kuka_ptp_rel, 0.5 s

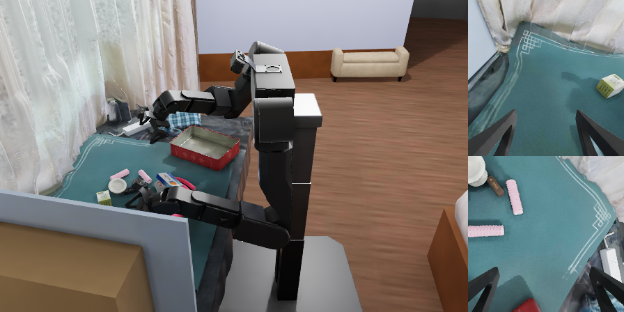R joints -22 36 27 -111 -23 3 81, 559 -235 151, 59 -1 -81, 48 -80 36, 99. L joints -2 -6 2 113 8 -2 -42, 553 222 140, 93 -6 -36, -6 -100 2, 65. Torso joints 80. Base. Camera 233 1224 1035, -1 -83 -56, -100 1 0

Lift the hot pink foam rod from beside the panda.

L: PTP_REL {A1 2.50, A2 -19.14, A3 -1.57, A4 -4.41, A5 22.51, A6 -24.10, A7 -0.34}
L: GRIP(50.6)
SET_base({forward 0.3, left 0.0, turn_left 0.00})
